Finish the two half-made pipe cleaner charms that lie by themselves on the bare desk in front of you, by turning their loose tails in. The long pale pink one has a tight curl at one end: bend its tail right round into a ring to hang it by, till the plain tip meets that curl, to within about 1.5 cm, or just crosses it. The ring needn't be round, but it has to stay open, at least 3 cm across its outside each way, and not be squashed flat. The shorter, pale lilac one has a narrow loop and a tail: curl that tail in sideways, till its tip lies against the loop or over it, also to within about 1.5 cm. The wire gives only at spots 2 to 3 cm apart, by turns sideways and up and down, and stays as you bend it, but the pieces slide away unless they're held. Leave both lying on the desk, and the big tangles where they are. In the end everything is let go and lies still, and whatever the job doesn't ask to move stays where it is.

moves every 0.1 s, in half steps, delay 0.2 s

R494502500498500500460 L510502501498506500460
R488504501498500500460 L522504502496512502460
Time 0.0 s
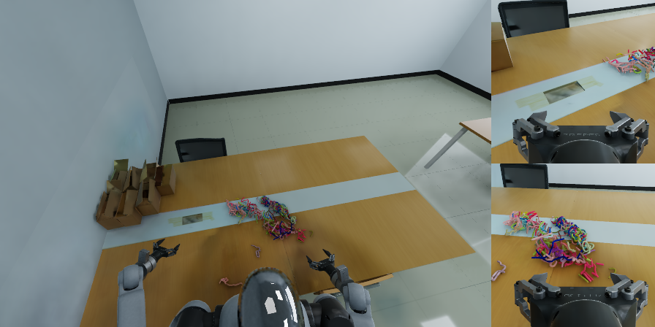C547 R591786342474555579595500531102e594748195 L389789359524558578596498472102e401751216

R472508504496502498460e524486500 L546508505492526503460
R460512505492502497462e532484502 L566514505490538505460e432436533
R440518502490500497475 L580516508487548507460e418420552
R437518506490500497486 L588524504483552509460
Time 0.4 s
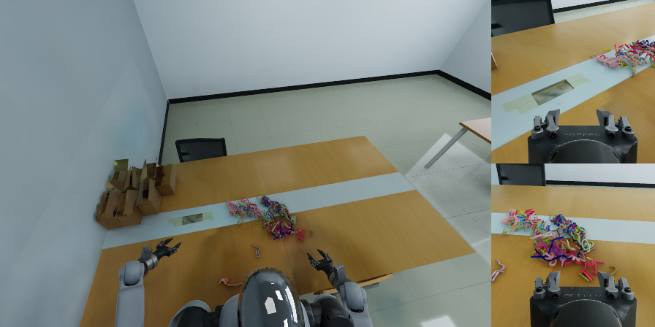C547 R589788343476558578596499529057e596748196 L396790360533561572591499459055e395747220

R431516507490500499500e568488527 L594522507485554511472
R433514509490502497500e639448550 L594520509487554511485
R428526499488498495500 L594522507489554513500
R426528497488496495500 L590524506491554515500e463438624
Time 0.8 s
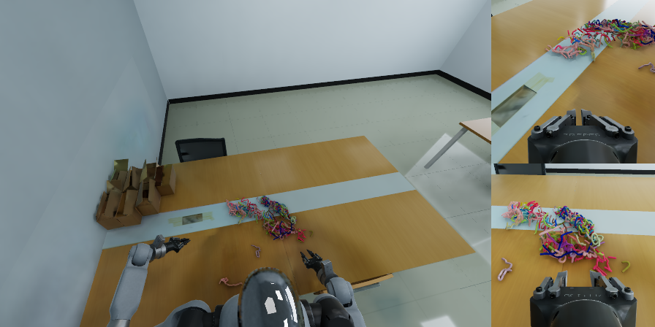C547 R579791344479563575596500527037e603748199 L413793361550569552573499432010e381733232

R430524501488500497500e610488616 L592524504491556515500e498512616
R429522505488498497500e589504629 L596526507491558517500e526568618
R431522505490498497500 L607520516495558516500e539578625
R433522507492500495500 L607516518499556516500
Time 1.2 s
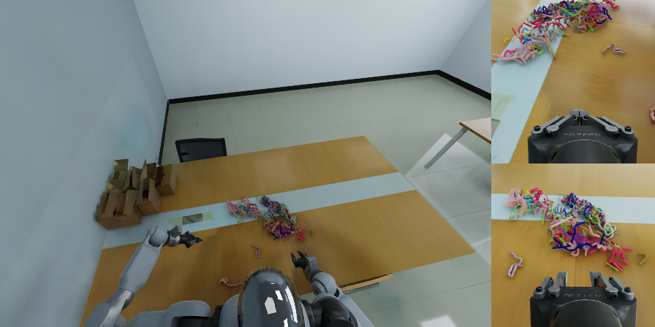C547 R565797344483571568597500524037e629742219 L434799362557579522537499407002e375726258

R431526507490500497500e514548621 L597520515499554516500
R429526509490500497500e500550620 L603522513499554514500
R435528512492500497500 L601526513503554516500e556508616
R429528509490500499500 L601528511505554516500e554482616
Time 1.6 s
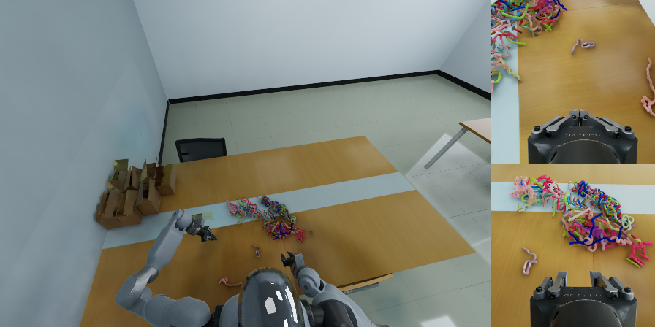C547 R552803345485577563597500523037e634751242 L456804364551586498496499400002e386739283

R431532509490502497500e454558589 L597530513505554516500
R429530513492500497500 L599534511507554517500
R427536509490500499500 L601538513509554517500
R429540509490502499500e432550559 L601540511509556515500e594480595
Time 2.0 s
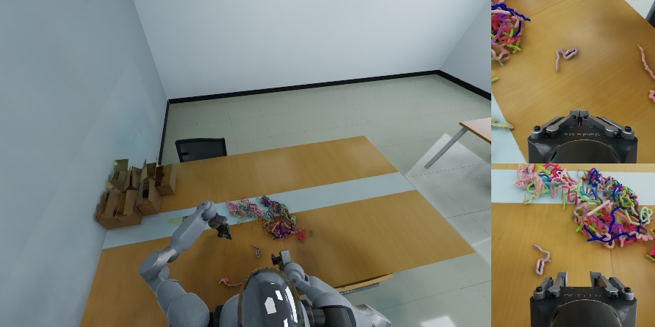C547 R539809346488581557598499522037e626763259 L477810367537592484458501409002e399739306

R431544509492502497500 L599544513509552513500e598482583
R433544509492502497500 L595548517511548513500
R443540506492502499500e454520551 L579544512509538509500
R456536505e474506556 L566538509508528505500
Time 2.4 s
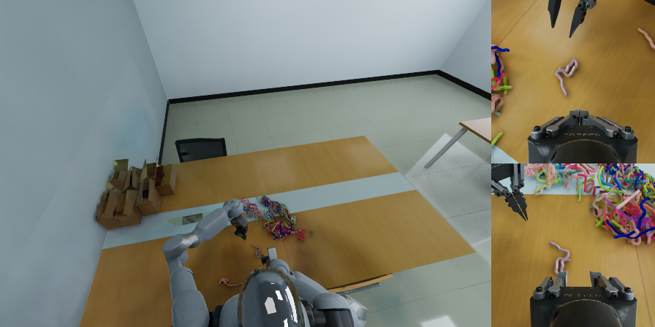C547 R525817348490585552598499521037e614773269 L499818369520596479426501433002e417736323

R475524508498500496500 L535528510504516504500e542470531
R482516503 L524516506502510502500e528460530
R490506503e504492530 L501506512504504504500
Re512488527 L498504502
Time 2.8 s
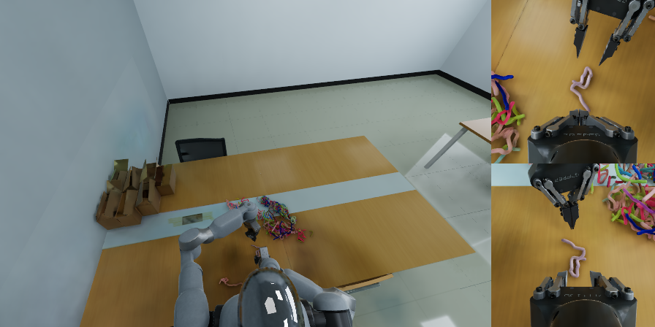C547 R517823348491587549598500520037e607775277 L512825369514597480415501448002e431735331

R504500504
R504500502
hold
hold
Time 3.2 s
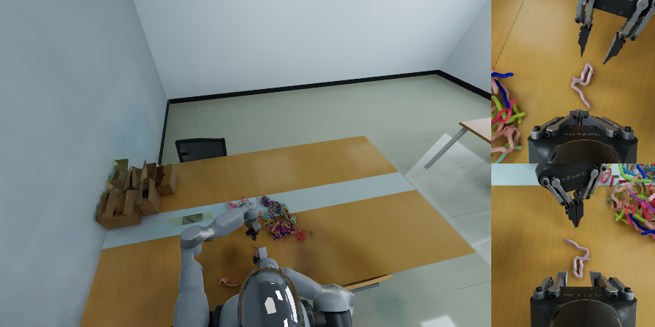C547 R516824349491587549598499520037e607774280 L512826370512597481414501449002e432732332

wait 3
R496508506 L498508498
R493518510 L496516496
R489528509e510484535 L495526492e498486506
R489534509e513480543 L493536489e497482508
R497532510 L490532497
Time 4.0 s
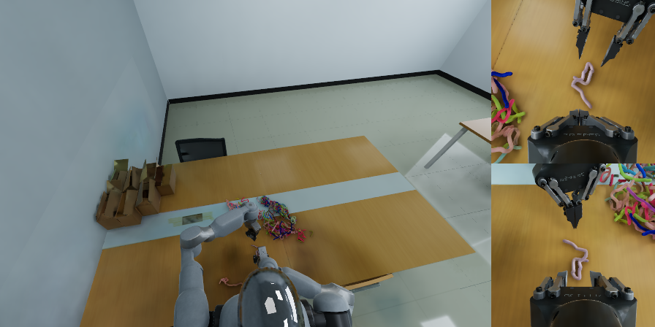C547 R516826350491587549598499519037e607774281 L512827370513597481414501449002e432732332

R500528502 L494528500
R500522498e511488519 L500522498
R500518498e512484523 L500522496e508490507
R500512502 L500518498e507484509
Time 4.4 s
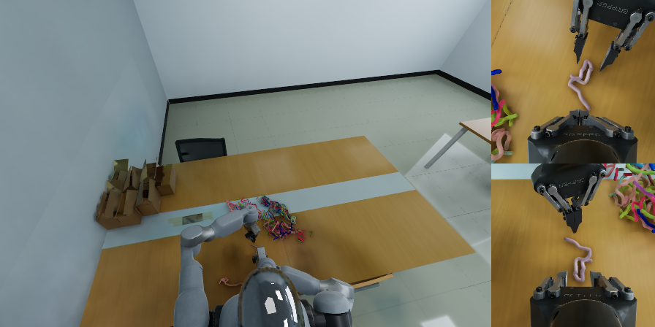C547 R515832351491587549598499519037e609772286 L511833369512598482414501448002e432731333

R498510500 L498510502
R498506500 L500504502
Re505492508
Re505492508
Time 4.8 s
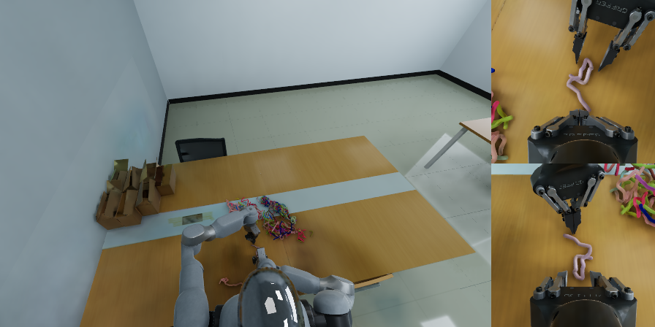C547 R515834351491587549598499519037e610770289 L510836369512598481414501448002e433730334

hold
hold
hold
R498500498500498502462
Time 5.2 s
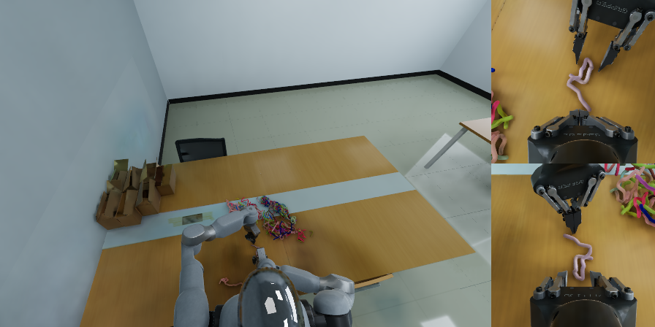C547 R515834351491587549598499520037e610770290 L511836369512597481414501448002e433730334

R498500498500498500462
R500500500500500500473
R498498500500500500481
R498498500500500500481
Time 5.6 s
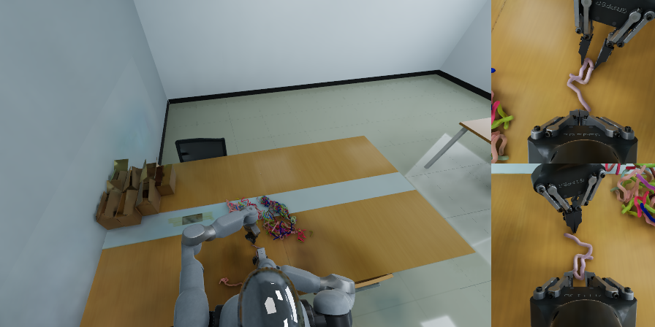C547 R515835351491587549598499520019e611769290 L511836369512597481414501448002e433730334

R498498500500500500481
L498500498
L496500496
L491500487
Re507490517 L485500483
Re509488519 L486502477e480484499
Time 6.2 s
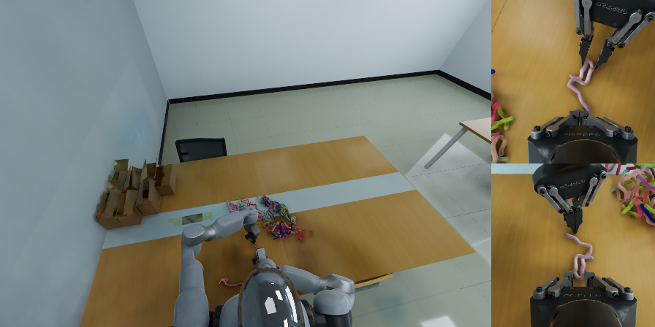C547 R515835351491587549598499520019e610770290 L511836369512597481414501449002e433730334

R504500502 L488502473e480482501
L490498471
L494498470
L502498470
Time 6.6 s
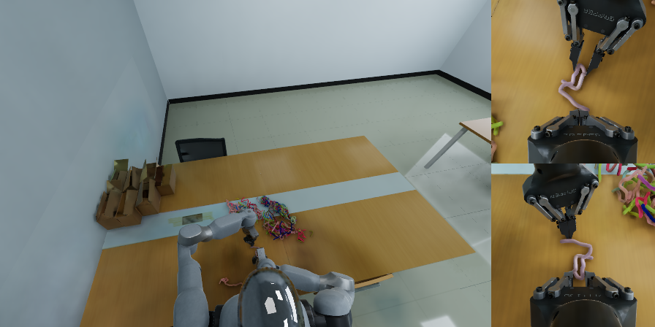C547 R514834351491587549598499520019e611769292 L508836365512597481414501448002e430727333

Re507488517 L504500470
Re507488519 L510500473
L512502477e502490504
L509500485e504488506
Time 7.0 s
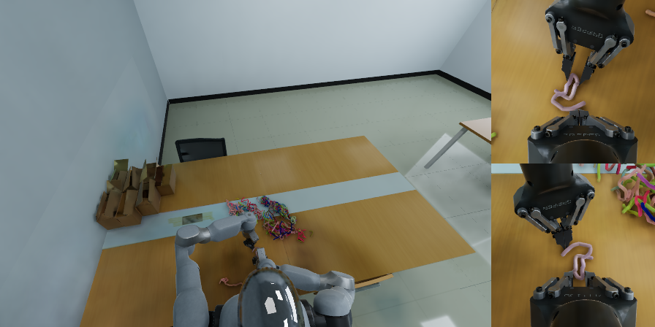C547 R515835351491587549598499520019e611768293 L508836359512597481414501448002e427727332

L507498492
L504498496
hold
hold
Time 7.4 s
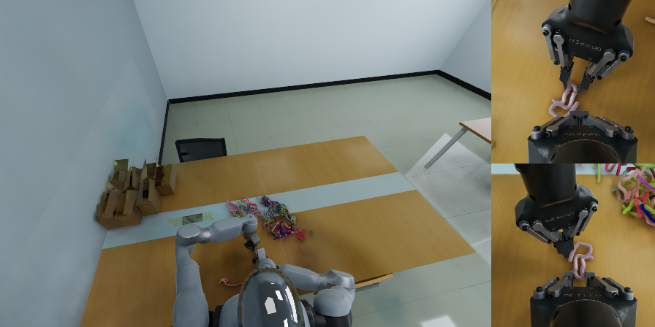C547 R515834351491587549598499520019e611767294 L510836356512597481414500448002e427726333

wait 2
L504500500
L508500499
L508498501
hold
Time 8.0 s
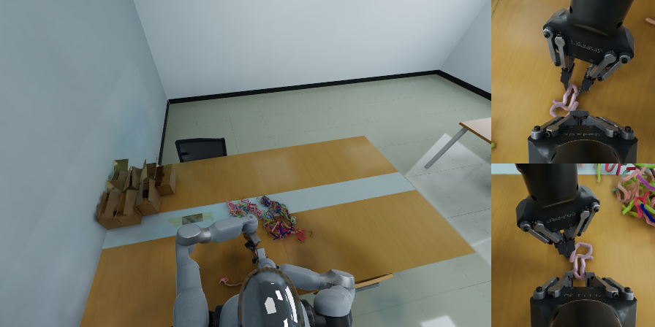C547 R515834351491587549598499520019e611767295 L510836356512597481414501449002e427726333

L498486502
L496472504
L498464506
L500466506e497470508
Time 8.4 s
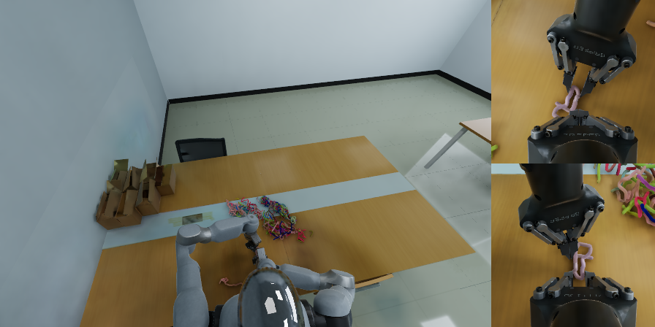C547 R515834351491587549598499520019e611767295 L511835356512597481414501449002e428725334

L511480521e515478513
L517494539
L514508531
L502514522
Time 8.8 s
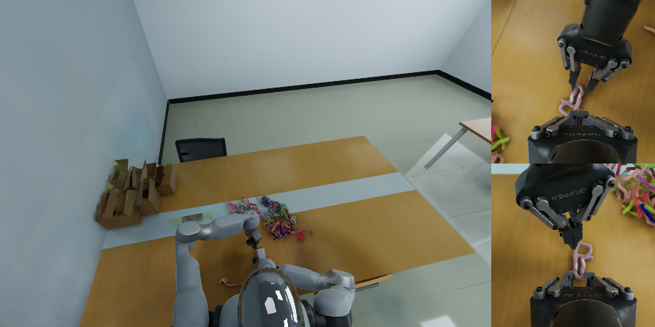C547 R515834351491587549598499520019e611767295 L513829359512597481414501449002e429721335

L497520508
L500524502
L498522498
L498518498
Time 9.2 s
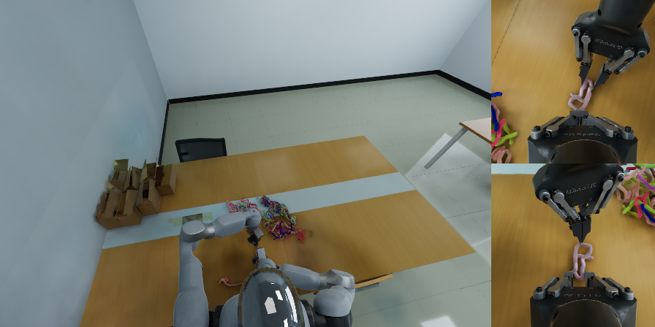C547 R515834351491587549598499520019e611767295 L515831362512597481414501448002e432722336

L498510498
L498506498
hold
hold
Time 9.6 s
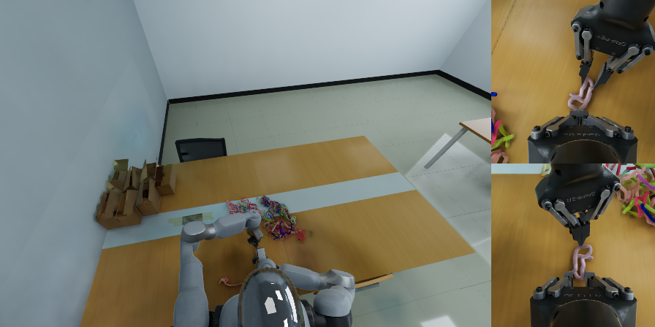C547 R515835351491587549598499520019e611767295 L515834362512597481414501448002e433724336

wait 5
R500498500500500500518 L500498500
R500498500500500500518 L500494500
R500490498502496500516 L496486502500500500525
R502484494502492500506 L490476503500498500525
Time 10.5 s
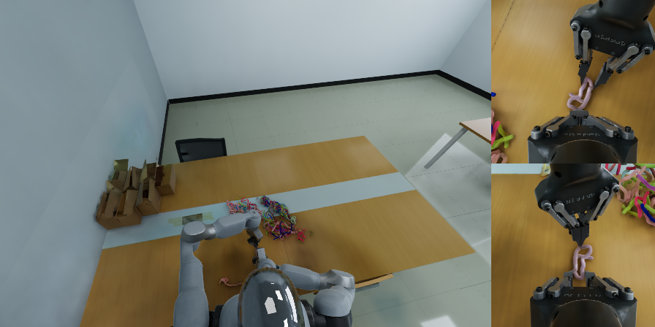C547 R515835351491587549598499520020e611767295 L514834362512597481414501448002e433724336

R509464489502482502500 L467456490502494500518
R515446485502476502500e555450516 L450440472502492500505
R521440493502474500500e561436522 L441450430502490502500
R520446503504472500500 L445466398502488502500e409472460
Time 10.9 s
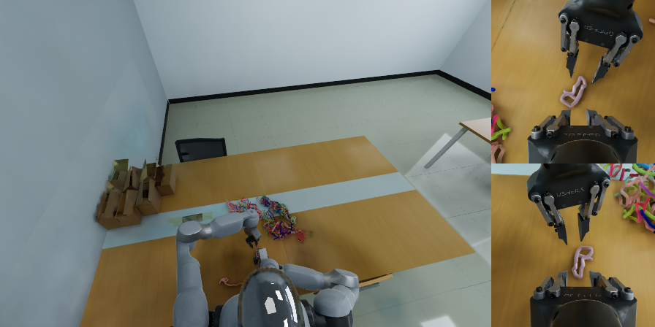C547 R516830349486586549596499528036e617763295 L509829361512598482416501446026e427721334

R521458515504472502500 L455486371502490500500
R523468520504470502500 L465494369502488500500
R524472532504464500500e556406524 L478504362502488500500
R526476536504458500500e552396528 L484510361500488502500
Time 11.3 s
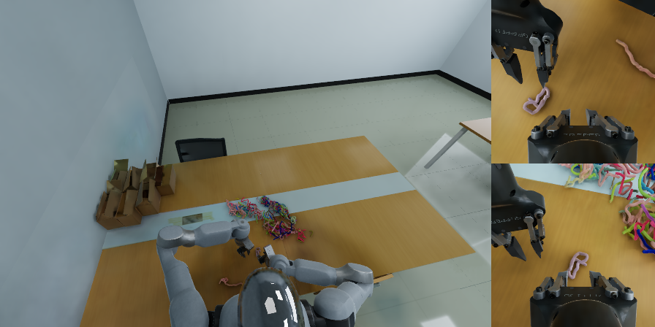C547 R520820350475585546588500548036e628750298 L498824343512598486423501437026e410717327

R529482548506450500500 L495516369500490502500e471542462
R529492546506446500500 L504518384500490500500e482552467
R529496542504456500500 L510514412498492500500
R524500534502466500500e510440525 L510510447
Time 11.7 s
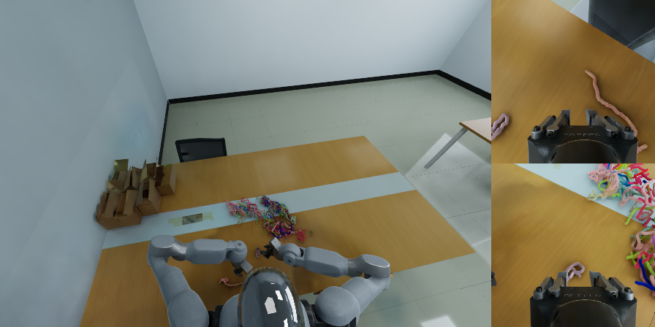C547 R522815356458583537566501575036e637733302 L495827318512599489429501430026e402721319

R515502521502478500500e502452526 L508506474
R513504515502486498500 L503502484500498500500e497518490
R506504504500492500500 L500500494e495514490
R504502502 L500498494
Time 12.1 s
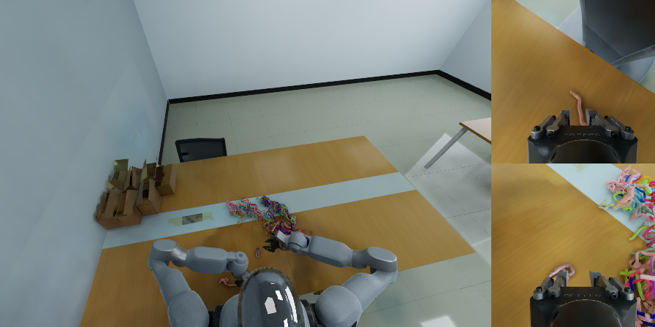C547 R525815361449582528547499588036e640722305 L496829308512599489431500428026e402727317

hold
hold
hold
hold
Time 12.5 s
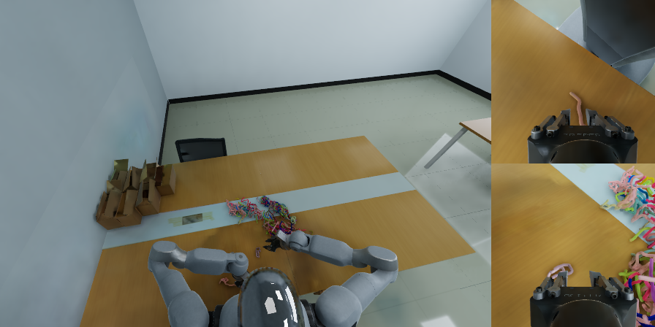C547 R526815362449582526545499589036e640721306 L496829308512599490431501427026e402728316

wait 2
L498508498500498498500
L500518496498496496500
L500524494
L500524500
L500522502
L500522502e501524488
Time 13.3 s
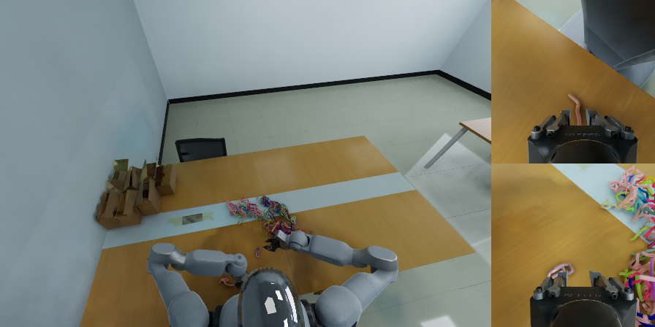C547 R526815362449582526545499589036e640721306 L496832307514598489433501426026e401730314

L502516500e501524486
L500512498
L498506502
L498504502
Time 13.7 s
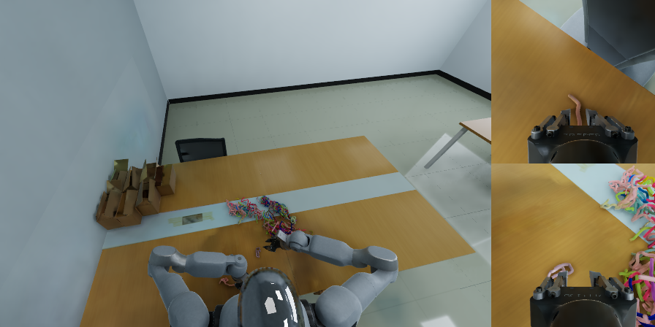C547 R526815362449582526545499589036e640721306 L496836307514598489433501426026e401733312

L500504502
L500504502
L500504502
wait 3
L500500504500500502480
L500498504500500502480
R494500502500496500500 L494498506500506500486
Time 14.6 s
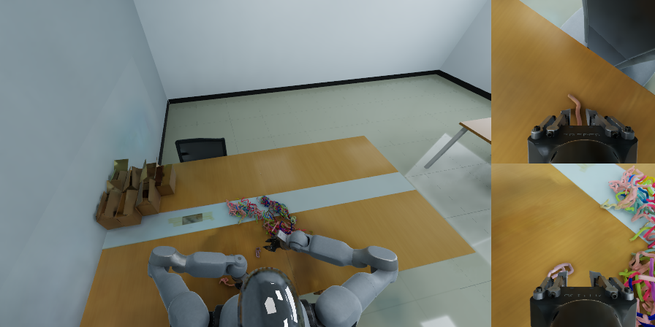C547 R526815362449582526545499589036e640721306 L496836307514598489433501426023e401733312

R488500501500490500500e490480527 L489496507500514500500
R472500504500480500500e479474545 L475494514500530500500
R462500503502470500500 L469490520500544500500e490478501
R449502506502462502500 L456494529502554502500e490474503
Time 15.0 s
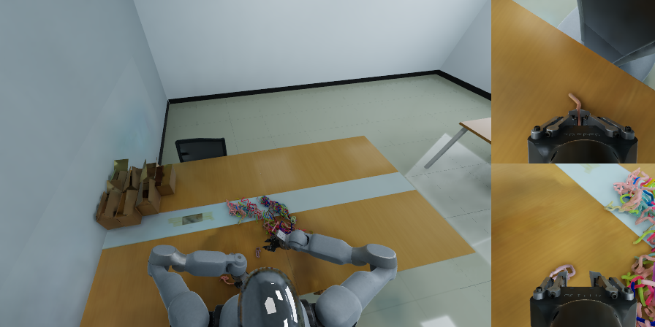C547 R523815361447582523540500592036e638720309 L495835307513598487427501432005e401732313

R447504506500460502500 L456496531502560500507
R447504510502460502500 L452500533502562500500
R447506508502462502500 L450502531500562502500
R450508504502462502500 L450502531500562502500
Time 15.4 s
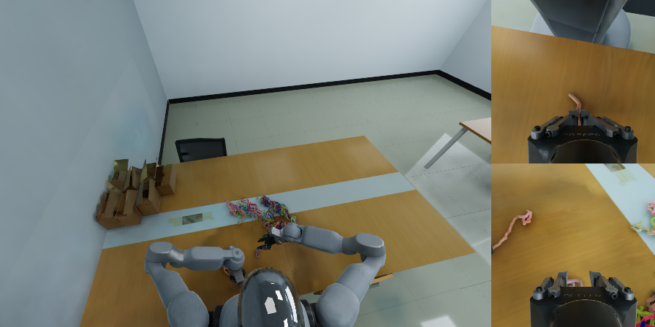C547 R513815361441580508513500599036e631717319 L487834312507598484405502468005e399726314

R450508504502462502500 L450500533502562502500
R454510505500466500500 L454500531502562500500
R454512505500466500500 L454500529500562500500
R456512503500466502500 L452500529500562502500
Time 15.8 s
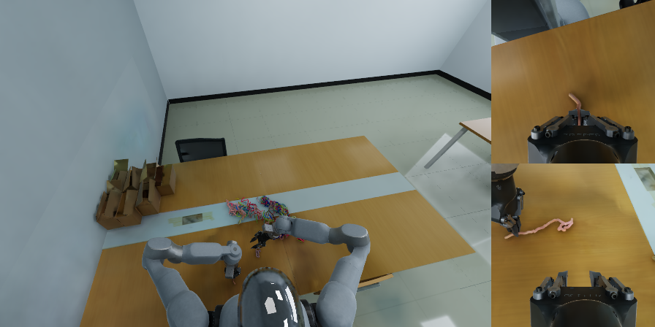C547 R503817360439579491485500599036e619717330 L477834317499598483401501514005e398719317

R456514503500468502500 L452500531500562502500
R458516501500470502500 L452500529500562500500
R458516499500470502500 L452500529500562500500
R460518497500472500500 L446498528500564504500e579354570
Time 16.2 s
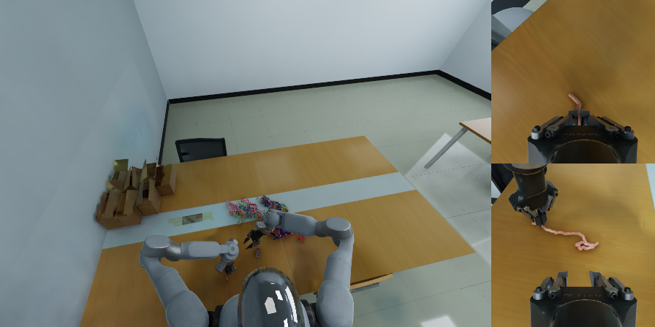C547 R494819359442578475460500592036e605718338 L468834323491599485418501557005e399712318

R460520495500472500500e429530517 L442498528500564504500e569388547
R462520493500472502500e431534511 L442500528500562504500
R462518493498476502500 L446504524500560504500
R468516496498482502500 L459506517500550502500e545450519
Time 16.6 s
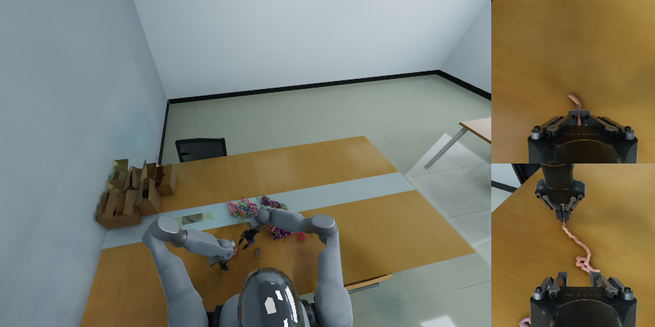C547 R487822358449578463441499581036e591722343 L459834329486599492454501589005e411689329

R474514496500484502500 L467506516500540502500e560446524
R486514497500490500500 L473500514500528502500
R488508497500494500500 L481500507498516502500
R494506498e492516495 L490500505500506502500e531480510
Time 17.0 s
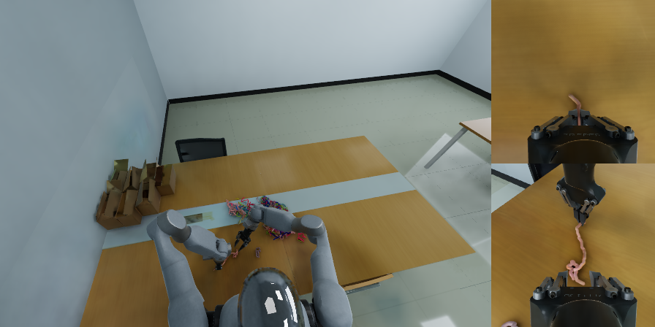C547 R481824357453577456431499572036e581725344 L451836333483599497486501599005e418681332

R496504498e498514496 L496500504e527484510
R494500496 L496498504
hold
hold
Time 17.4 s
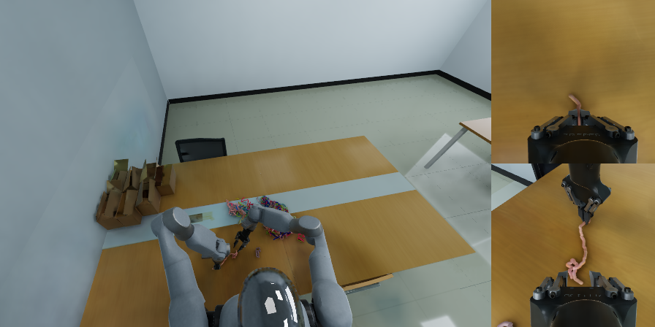C547 R481825356455577455429499570036e578727344 L450836333483598497491501600005e422678333

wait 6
R498504494
R497510488
R499518482
R501524482
R503528488
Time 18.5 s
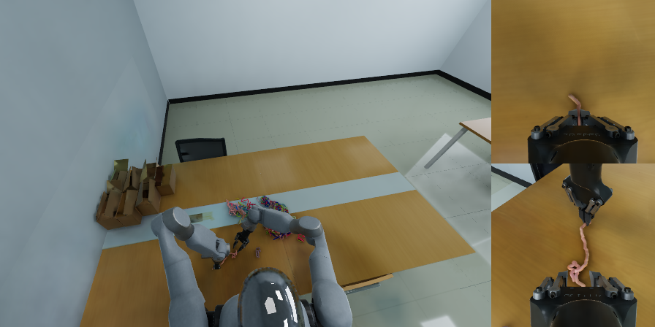C547 R480826355454576455429499571036e579728344 L449836333482598498491501600005e423678333

R502528496e497528490
R502526500e495530490
R498522500
R500516500
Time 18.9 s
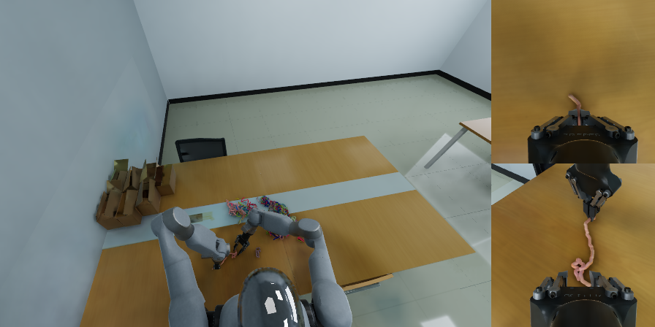C547 R480832353454577455429499570036e578732343 L449836333482598498491501600005e423678333

R502512500
R502508500
R502504502
R500502502
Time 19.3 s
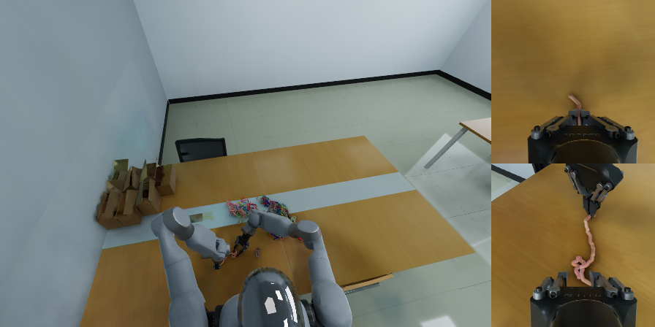C547 R480834353454576455429499571036e577734342 L449836333482598498491501600005e423678333

hold
hold
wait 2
R502500500500500498463
R500500502500502500463
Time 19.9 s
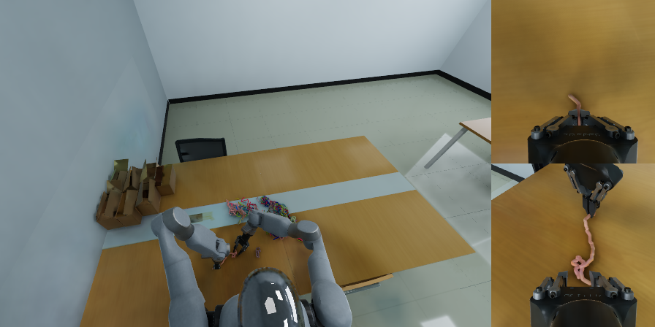C547 R480834353454576455429499571036e577734341 L449836333482598498491501600005e423678333

R500498500500500500474 L502500498500494500500e533484510
R500498500500500500484 L502500496500488500500e539482511
R500498502500500500485 L500500496500476500500
R500498502500500500485 L502500494500462500500
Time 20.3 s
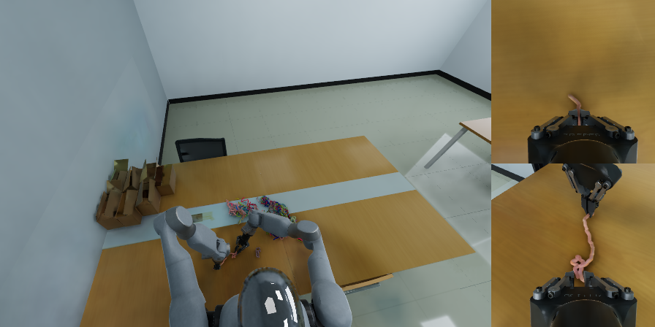C547 R480835353454577455429499571016e577734341 L450836333483598497487501599005e425677334

L509500491500450500500e496504500
Re502512494 L513502487500442500500e504502502
Re502514494 L513500491502442502500
L515502493500440500500
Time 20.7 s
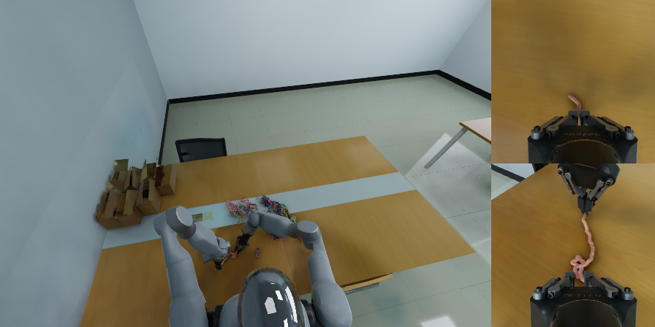C547 R480835353454577455429499571016e577734342 L451836331485598492462502593005e425677334

R502504498 L521502493500440498500
L518502497502440500500e484510495
L520502497500440500500e486510495
L518502499500440500500
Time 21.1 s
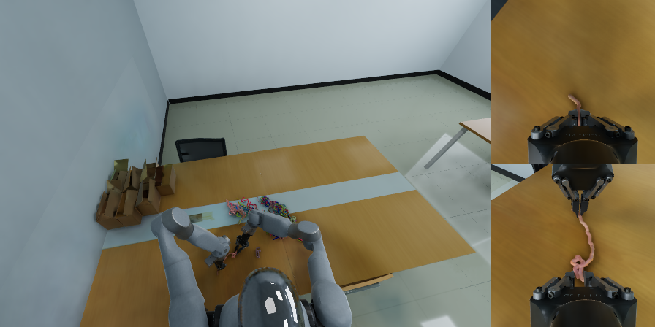C547 R479834353454577455429499571016e577735341 L455835329489598486426501567005e422679333

L518502503502438500500
L518502503500438500500
L518502505500444500500
L515502509500450500500e461526483
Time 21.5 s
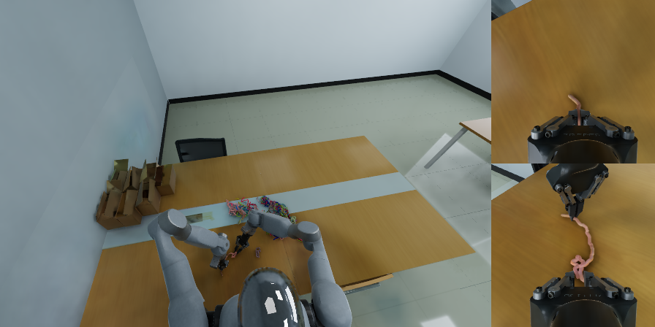C547 R479834353454577455429499571016e577736341 L460835328497598483403501522005e418681332

Re502512494 L510502507500464500500e467522484
Re502512494 L506502506502478498500
L502500502502486500518
L502500500502486500518
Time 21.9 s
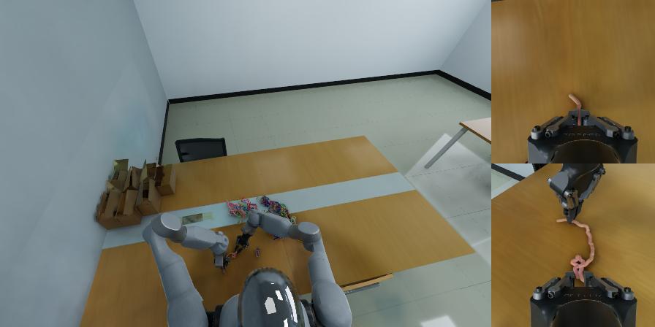C547 R480834353454577455429499571016e578737340 L463835329502598482400501491005e412685329

L505500492506466500514
L503500484510446503500
L506502476510434503500
L510502477510430505500e446546464
